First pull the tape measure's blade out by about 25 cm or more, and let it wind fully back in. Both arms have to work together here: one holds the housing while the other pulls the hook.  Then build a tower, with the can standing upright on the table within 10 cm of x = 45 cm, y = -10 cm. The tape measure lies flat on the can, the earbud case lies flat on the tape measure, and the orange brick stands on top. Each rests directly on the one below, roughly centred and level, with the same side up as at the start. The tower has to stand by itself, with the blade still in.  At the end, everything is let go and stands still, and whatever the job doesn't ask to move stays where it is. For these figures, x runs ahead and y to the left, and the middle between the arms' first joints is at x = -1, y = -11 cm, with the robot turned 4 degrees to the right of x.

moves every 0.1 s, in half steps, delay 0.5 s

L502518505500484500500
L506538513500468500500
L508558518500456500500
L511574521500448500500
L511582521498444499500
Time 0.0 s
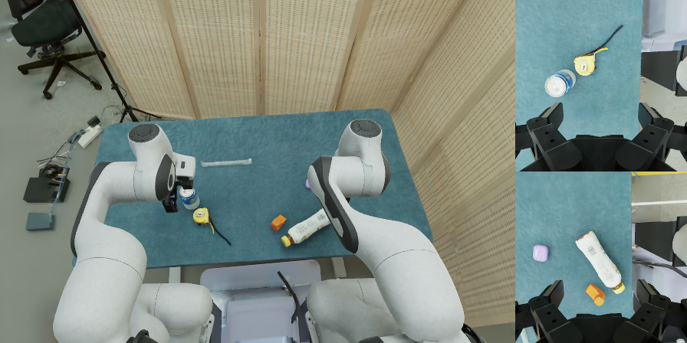C560 R558731361499600497499497400085e561646245 L433732360501600498502498400085e436645243

L511584521498442499500
L510582520498442499500
L510580520498442499500
L510578520498442499500
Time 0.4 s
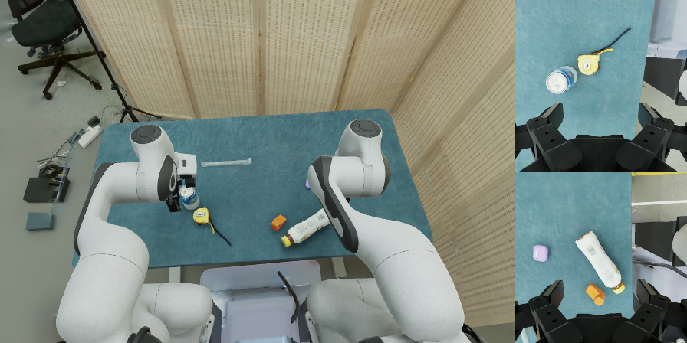C560 R558731361499600497499497400085e561646245 L434734362500600499515499401085e436645245

L510578520501442498500
L511580521501442498500
L510580520501442498500
L510580520498442499500
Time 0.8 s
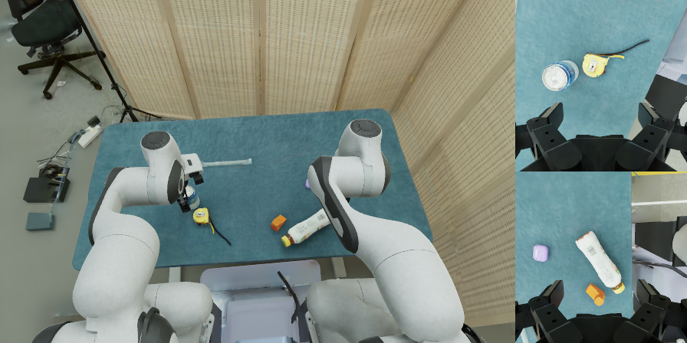C560 R558731361499600497499497400085e561646245 L435746365500600499545499411085e439642253

L510580520498440499500
L510580519499440497500
L510582519499440497500
L508582513499442497500
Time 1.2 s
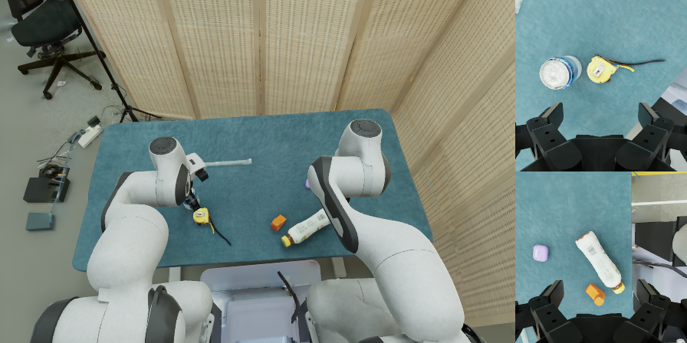C560 R558731361499600497499497400085e561646245 L437756369500600500568500426085e441639262

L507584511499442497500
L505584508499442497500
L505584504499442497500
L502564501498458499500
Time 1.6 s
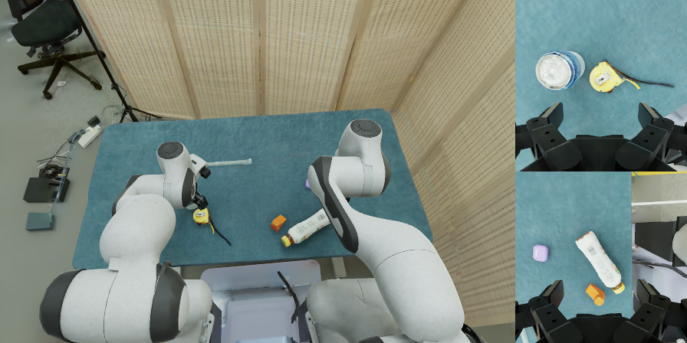C560 R558731361499600497499497400085e561646245 L438764372499600500584501445085e441638271

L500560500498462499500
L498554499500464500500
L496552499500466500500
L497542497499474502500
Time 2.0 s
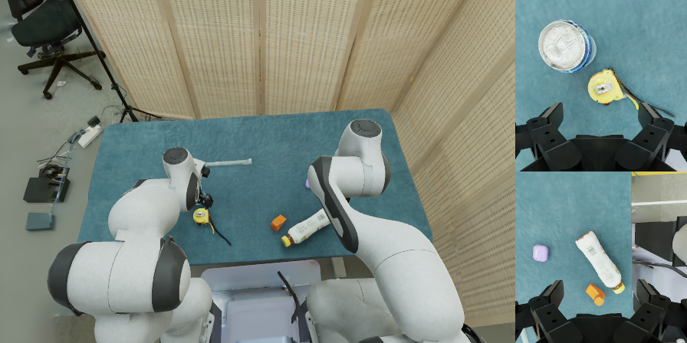C560 R558731361499600497499497400085e561646245 L439775374500600501597500474085e440638283

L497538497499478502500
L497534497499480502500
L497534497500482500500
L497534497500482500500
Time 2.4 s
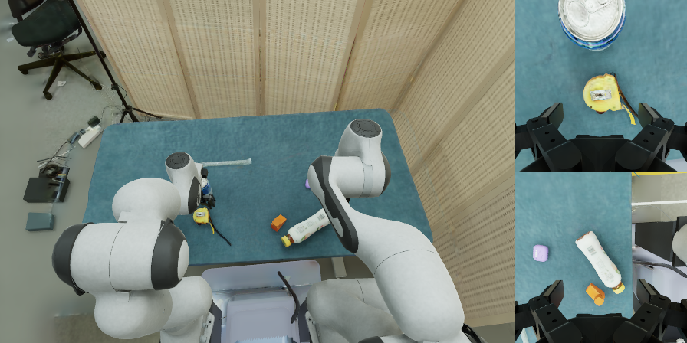C560 R558731361499600497499497400085e561646245 L439781374501600500600499491085e439638290

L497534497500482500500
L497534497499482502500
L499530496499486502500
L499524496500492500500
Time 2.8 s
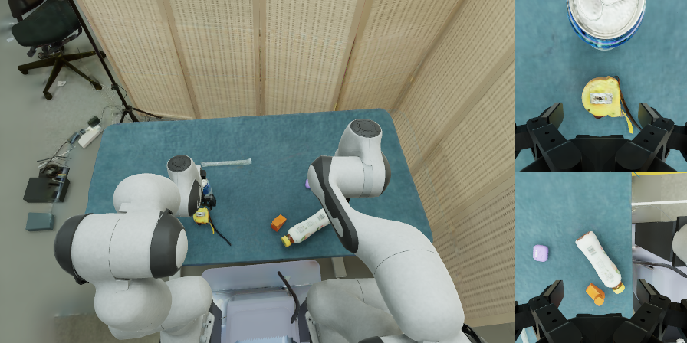C560 R558731361499600497499497400085e561646245 L439785374501600500600499502085e438639294

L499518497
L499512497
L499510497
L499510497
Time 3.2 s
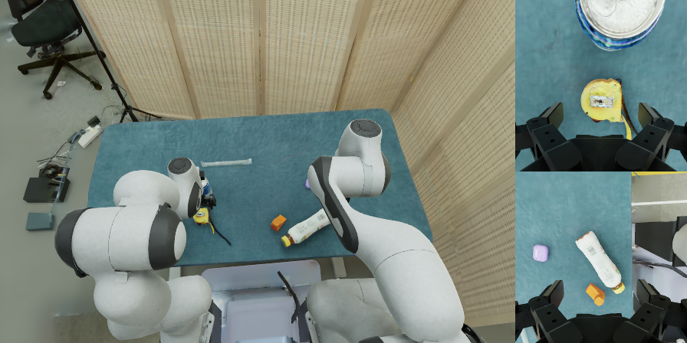C560 R558731361499600497499497400085e561646245 L439788374500600500600500510085e437639297

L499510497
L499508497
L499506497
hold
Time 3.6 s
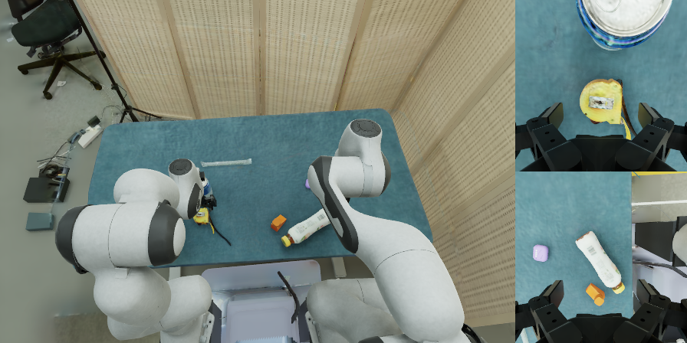C560 R558731361499600497499497400085e561646245 L439790374501600500599499512085e436640299

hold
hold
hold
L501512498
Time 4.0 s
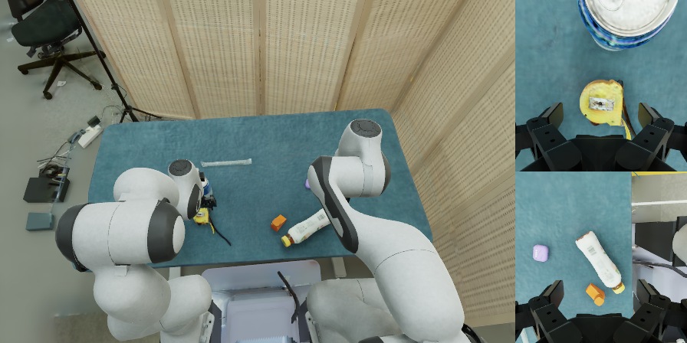C560 R558731361499600497499497400085e561646245 L439791374501600500599499513085e436640300

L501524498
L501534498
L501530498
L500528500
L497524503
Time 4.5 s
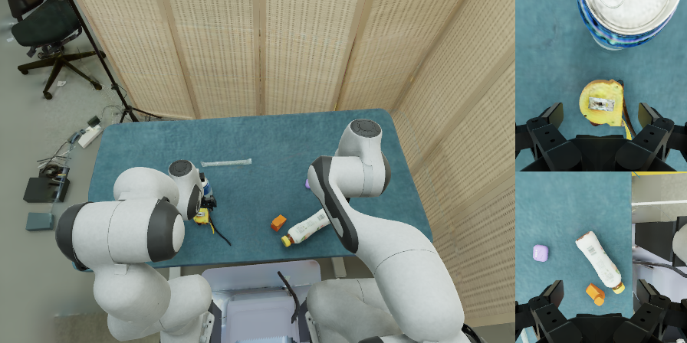C560 R558731361499600497499497400085e561646245 L439791374501600500599499513085e435641301

L494522504
L495522507
L495522507
L497520508
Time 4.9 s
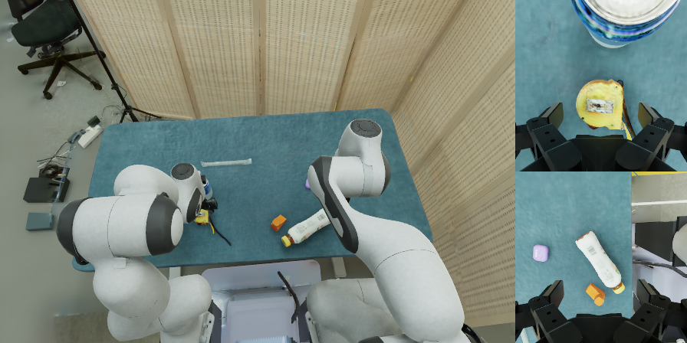C560 R558731361499600497499497400085e561646245 L440795373500600501599500512085e434641304

L499518508
L498512510
L500508511
L500504513
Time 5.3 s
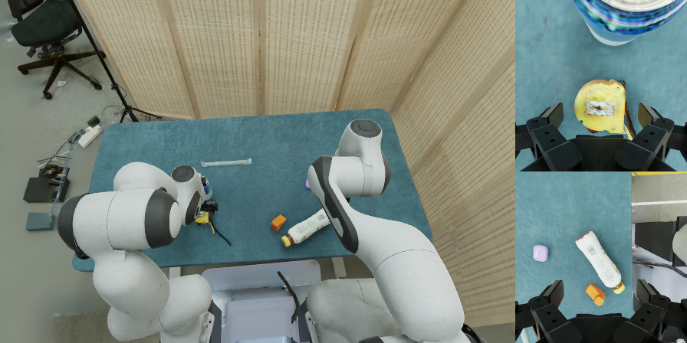C560 R558731361499600497499497400085e561646245 L439798373500600501599499512085e433643307

L500502513
L500502513
L500502513
L500502511
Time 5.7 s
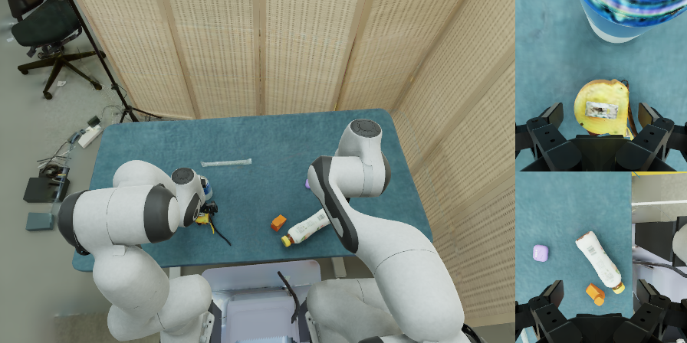C560 R558731361499600497499497400085e561646245 L439800372501600500599499513085e432643309

L500502506
hold
hold
hold
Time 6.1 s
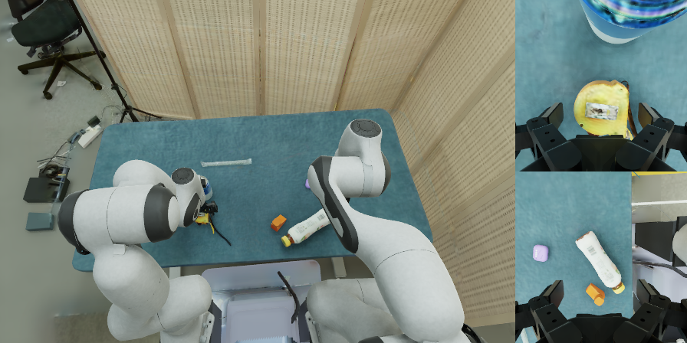C560 R558731361499600497499497400085e561646245 L439800373501600501599499513085e432644310

hold
R500500500500500500460 L499498497497500501460
R500500500500500500460 L499498497497500501460
R483496517500500506460 L501498498499500502460
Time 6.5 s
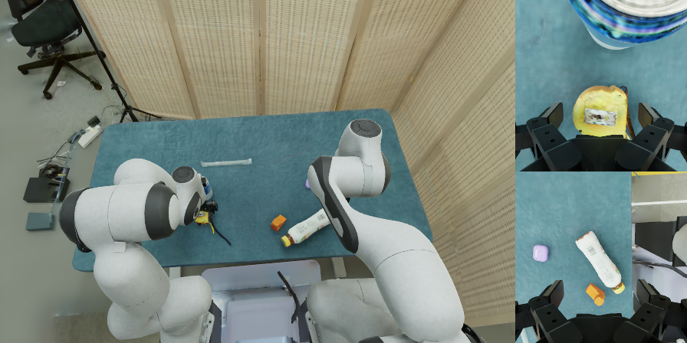C560 R558731361499600497499497400085e561646245 L439800374501600501599499513085e432644311

R466492535500498513460 L500498500500500500460
R445488552499498521460 L501498498500500500460
R432486565497496525461 L499498497500500500460
R427486572497494526471 L500468500500500500460
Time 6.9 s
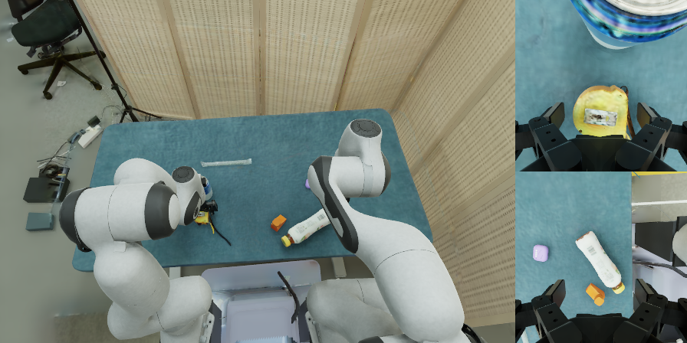C560 R558731361499600497499497400076e561645245 L439800374501600500599499513077e432644311

R429488574496492528481 L500438500500500500460
R435490568497492526491 L504410506502500494490
R444492561497494525500 L503390514505502491490
R448492556498494523500 L503380516507502488490
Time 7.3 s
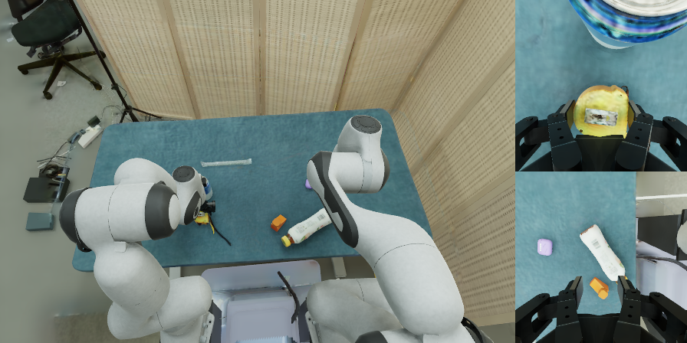C560 R554730365494600498499498400037e562644249 L439800374500600500599500513057e432644311

R462494540498494516500 L498408510505502491490
R463492538498494516500 L503412510507504488490
R460492539500494519500 L509412510506504483490
R455490543499494521500 L512404513506504479490
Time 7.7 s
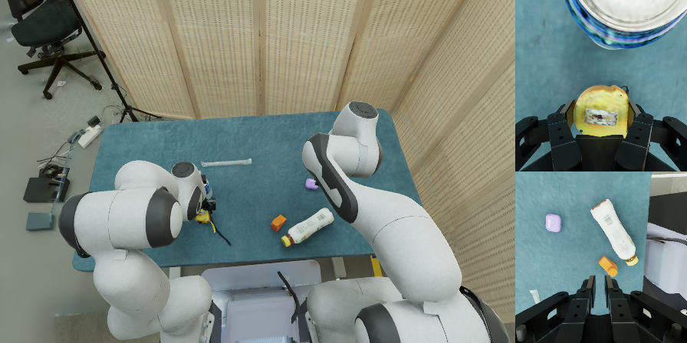C560 R545728374482598497501497400013e563641258 L440795374502600498599498514057e434642306

R464494536498496516500 L510422512506504483490
R463494538499496515500 L507416511506504483490
R460494541498494516500 L507412505505502481490
R454492545500494519500 L508402503506502477490
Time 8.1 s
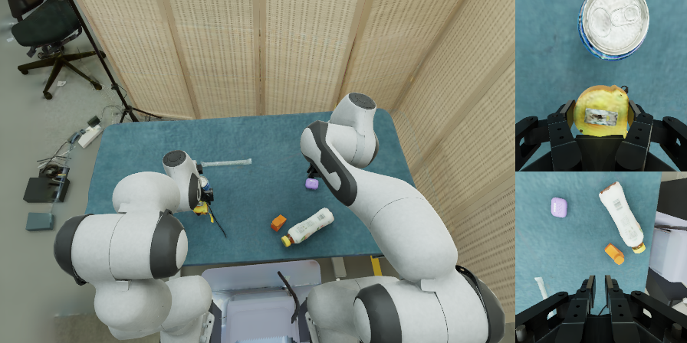C560 R539726380474597496503497400013e563639266 L441780377508600500599492515057e439638291

R464494536501494515500 L508420503507502481490
R463494538498496516500 L508414501509504480490
R460492541500496517500 L511410500508504477490
R454490545500494519500 L511400500508504473490
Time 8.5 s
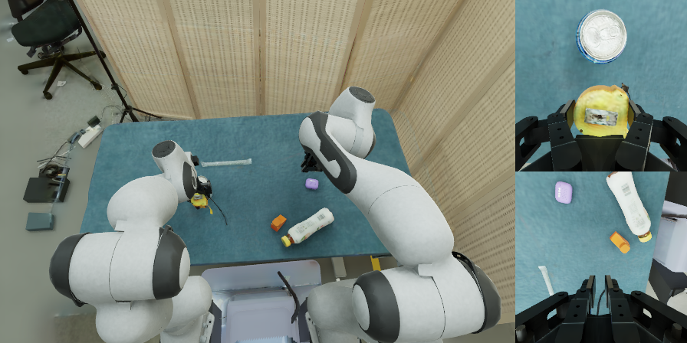C560 R534725385468595496504497400013e563638271 L442769379516599500598484514057e440638283

R464494536499494515500 L508420501507502479490
R457492544500494519500 L518426521509502476490
R447490551498494523500 L533430539510502472490
R457492544500494519500 L531448537509504476490
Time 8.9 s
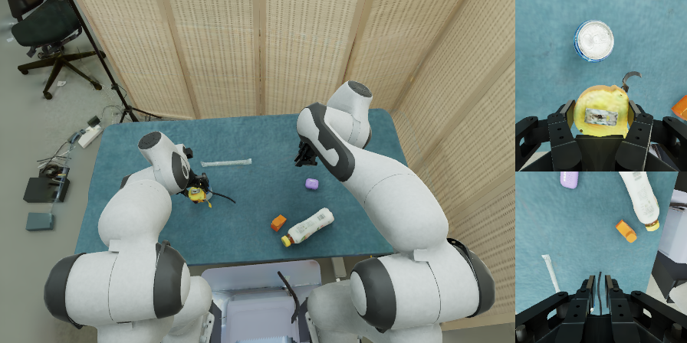C560 R529724390462592496505497400013e563637277 L442757379524597501596476514057e441638275

R452490551497494520500 L536462553508504477490
R444488554498492523500 L542478566507504475490
R435484562497492526500 L551488582506504472490
R431484567497492526500 L554496592506504472490
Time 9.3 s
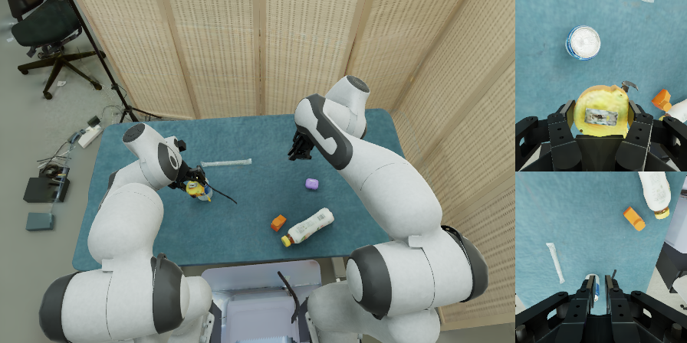C560 R523722396455589496506498400013e562637283 L443746380534594503593466515057e441638271

R431486568496492528500 L554500598505504474490
R430486570496490528500 L552500602505504474490
R426490565498490529500 L552498604506504472490
R421494561498490529500 L551498606508502473490
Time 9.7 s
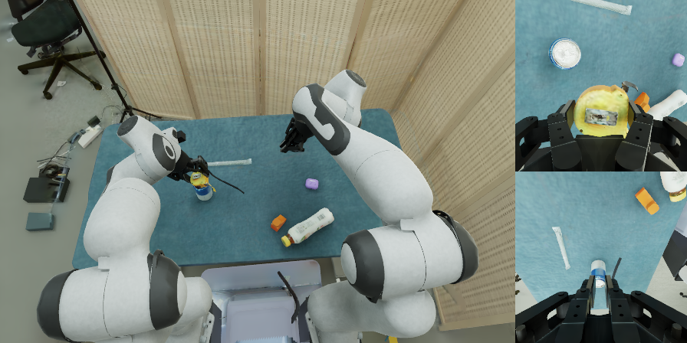C560 R517721402448586496507499400013e561638289 L447741386541591506590459514057e440638273

R415506546498492523500 L552498604508502473490
R411514534499494515500 L551496601508502473490
R431512520499494508500 L538494578507502479490
R435514510501496504500 L536494572507502481490
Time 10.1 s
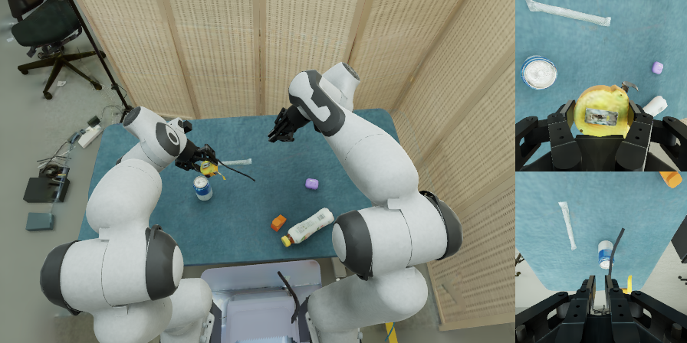C560 R506718412437577494509499400013e558640300 L456741399551586506585448513057e437638286

R442514509 L534492565507502481490
R445516506 L534488564507502481490
R456514505 L528490553506502483490
R460514505 L525490547507502486490
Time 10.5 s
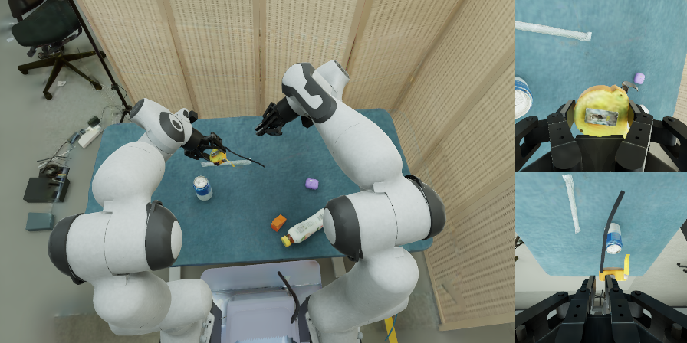C560 R495720417431572491512499401013e555642308 L462742411560580507579440513057e435640298

R466512505 L523490542507502488490
R469510504 L522488538507502488490
R469508504 L523488536507502488490
R470508502 L521488535507502488490
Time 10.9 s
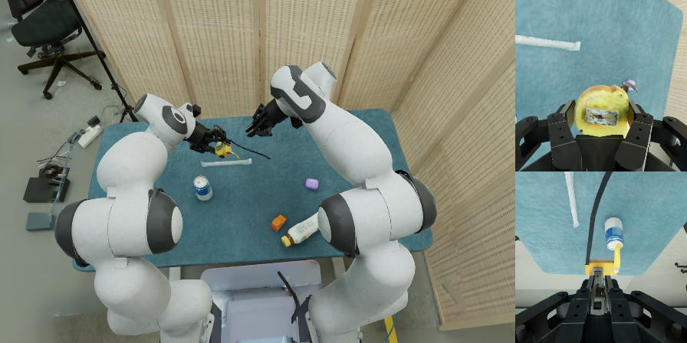C560 R488722417431572491513500401013e553643310 L466742418564577507576436513057e434642305

R471508502 L522488533507502488490
R471510502 L520490533509502488490
R475508504 L519490530509502488490
R480508503 L515490524508502490490
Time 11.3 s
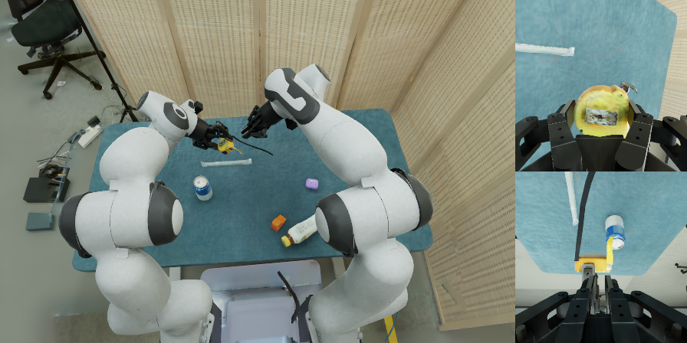C560 R485723417431572491514500401013e552643311 L467742421566575507574434512057e433643308

R484504503 L512488519507502492490
R488502504 L511488517507502492490
R488502504 L510486514507502492490
R488502504 L510486512507502492490
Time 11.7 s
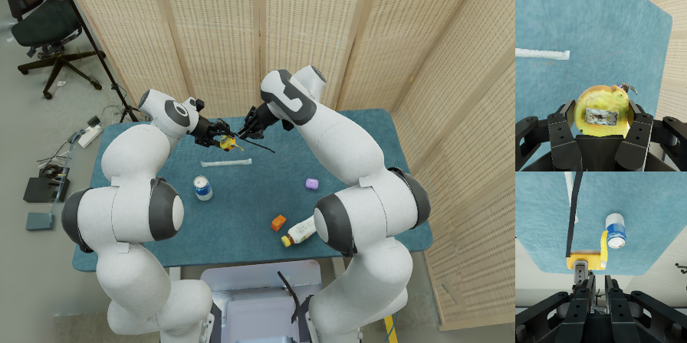C560 R482724417431572491514500401013e551644311 L469742424567574507573432512057e433644311

R490502503 L507490511505500493490
R493502502 L504494508
R496502501 L501498504
hold
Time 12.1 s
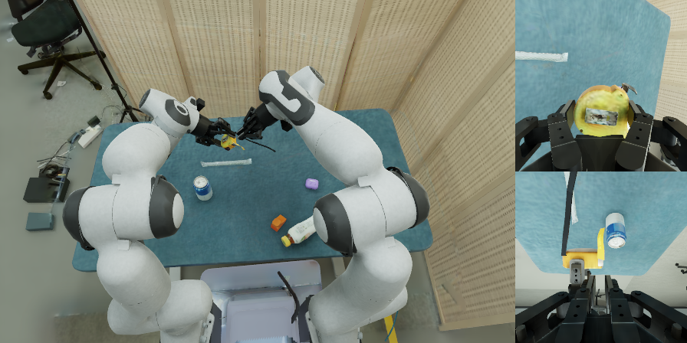C560 R481724417431571491513500401013e551644311 L470742425568573508572431511057e433644312

hold
hold
hold
hold
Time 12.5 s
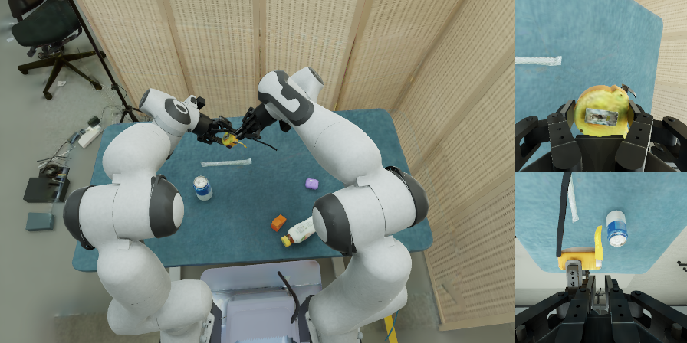C560 R480724417430571491512500401013e551644312 L471740426570571509570429509057e433645312

hold
hold
R496510499
R491518497
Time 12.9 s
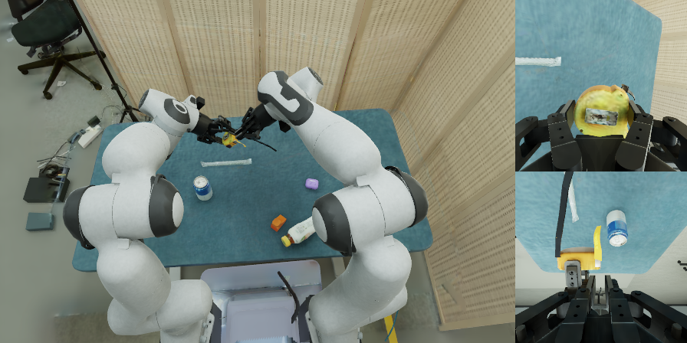C560 R480725417430571491512500401013e551644312 L471741427571570509570429510057e433645313

R489526496
R489524496
R489522494
R491520495
R490518492
R490518492
R494514494
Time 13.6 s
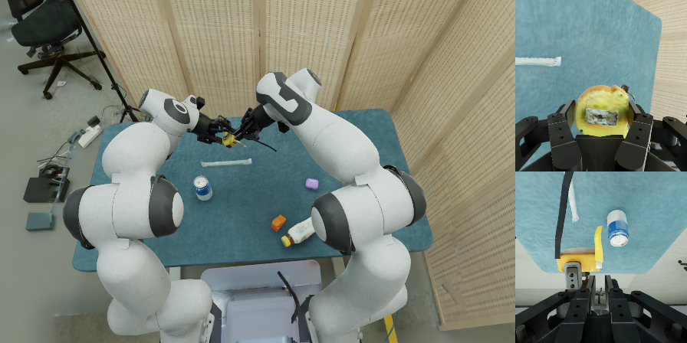C560 R479727417430571491512499401013e550644313 L471741427571570509570429509057e433645313

R496514492
R496514492
R498512493
R501510492
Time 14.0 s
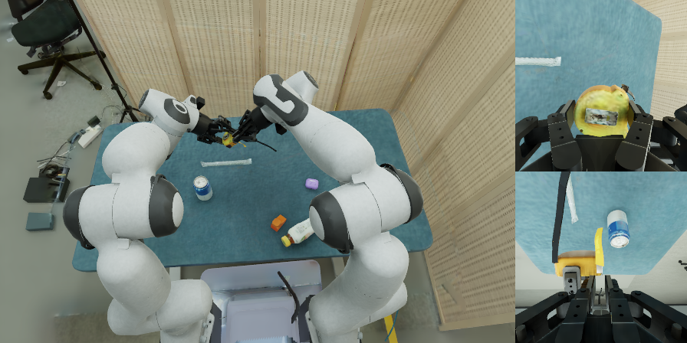C560 R477729417430571491511499401013e549645314 L471741427571570509570429509057e433645313

R503508492
R503508492
R503508492
R503508492
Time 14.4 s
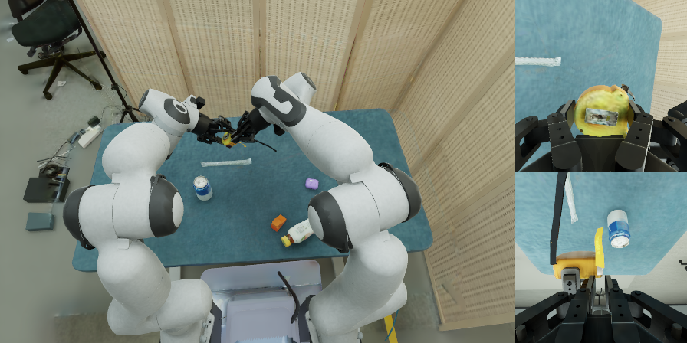C560 R476730417430571491511499401013e549645314 L471741427571570509570429509057e433645313

R503506492
R503506492
R503506492502498501487
R503504492500498500487
R503504492500498500490
L503496497
L503496497
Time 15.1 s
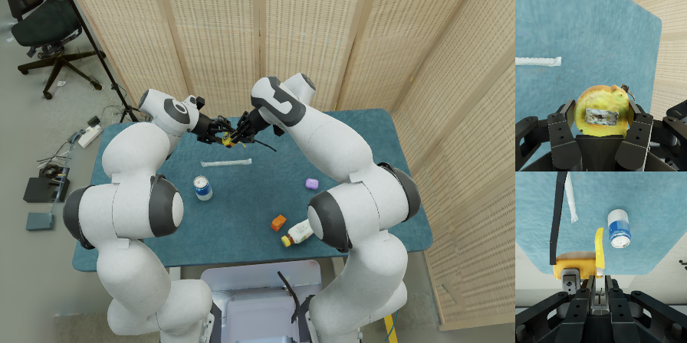C560 R475730417430571491512499401013e549645314 L471741427571570509570429510057e433645313

L503496497
L503496497
L503496497
L503496499
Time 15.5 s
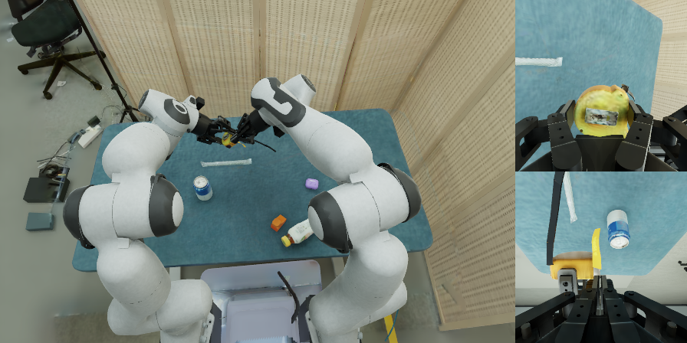C560 R475731416430570491513500401002e549645314 L470741427570570509570429510057e433645313

L501496498
R505498474 L501496498
R508496450 L501496498
R511496423 L500496500
R511496404 L497496501
R511496393 L495498502
R511498387 L495498502
R511498387 L496502501
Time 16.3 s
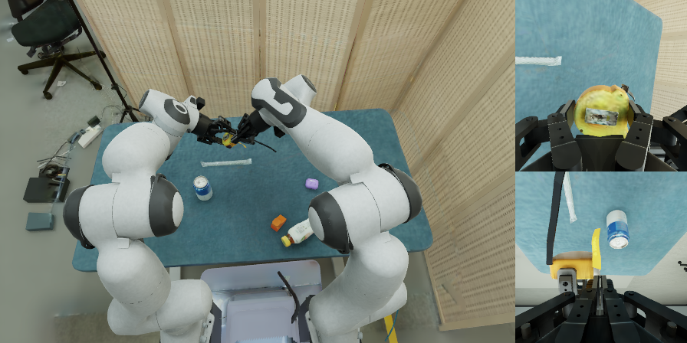C560 R476730415430570491513500401002e550644312 L471741426571570508569429510057e433645313

R511498387 L496502501
R511498387 L496504501
R510498389 L495504502
R510496389 L495504502
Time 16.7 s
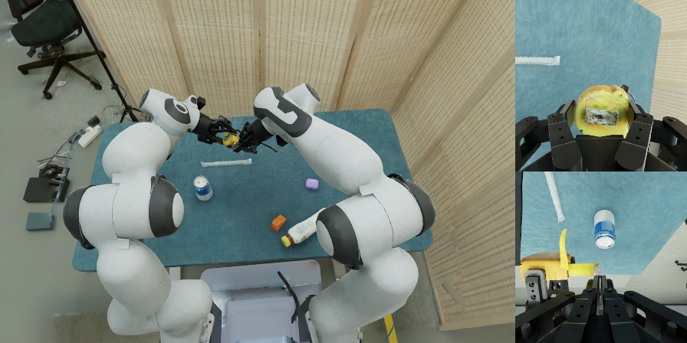C560 R478730405429570491513500401002e552641304 L471740426571570509570429509057e433645312

R510492391 L496504501
R510490391 L497504501
R510488391 L497504501
R509486393
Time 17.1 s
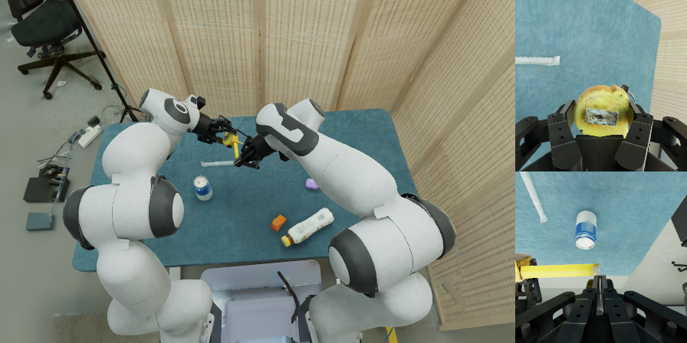C560 R480731388430571490513500401002e556638290 L471740426571570509570429509057e433645312

R508484395
R503482420
R501482428
R499480434
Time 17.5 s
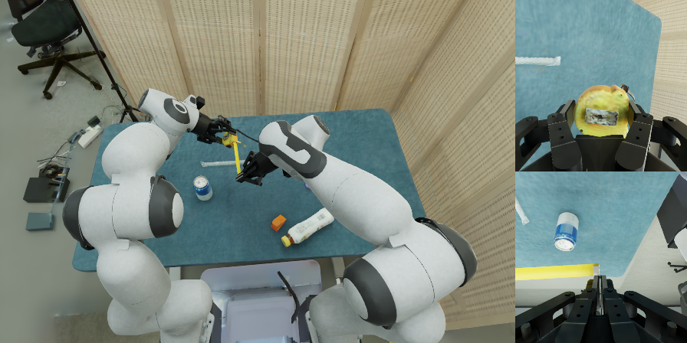C560 R482731375430571490514500401002e560637279 L471740426571570509570429509057e433645312

R497480437
R495480449
R493478455497506501498
R493478461497506501498
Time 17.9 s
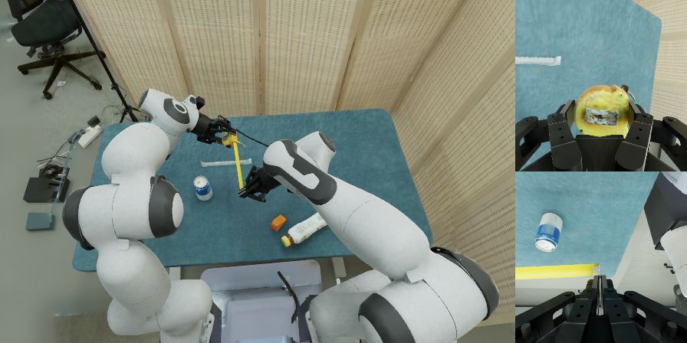C560 R484732362430571490515501401002e565639267 L471740426571570509569429510057e433645312

R491478467
R492478469
R491478471
R489478473
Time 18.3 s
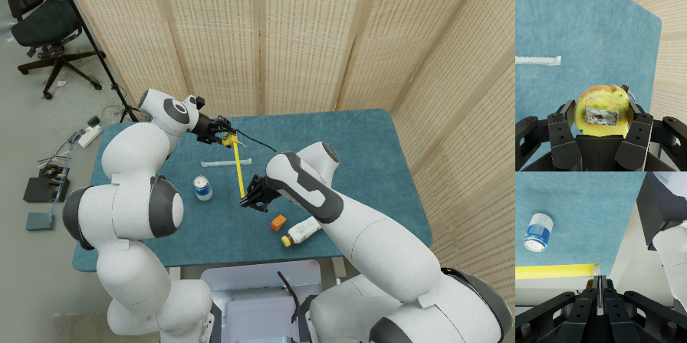C560 R485732355430571490515501401002e568641259 L471740426571570509569429510057e433645312

R489478473
R487478476
R488478481
R486478486
